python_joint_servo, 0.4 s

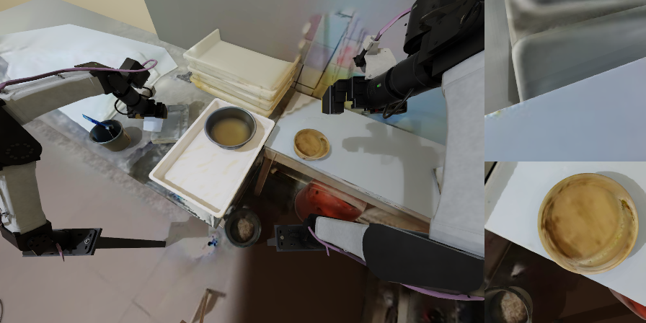R joints -12 76 99 -84 -5 -11, 273 -444 318, 48 -2 -88, -1 -100 2, 94. L joints -27 133 117 -58 -7 -25, 468 184 80, 30 -1 -95, -1 -100 0, 80. Camera -24 -175 609, 46 -2 -89, -2 -100 1
right.servo_j([-0.213, 1.335, 1.722, -1.460, -0.085, -0.188])
right.gripper.move(0.094)
left.servo_j([-0.473, 2.317, 2.041, -1.019, -0.129, -0.445])
left.gripper.move(0.080)

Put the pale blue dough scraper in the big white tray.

left.servo_j([-0.653, 2.275, 2.318, -1.333, -0.174, -0.612])
left.gripper.move(0.076)
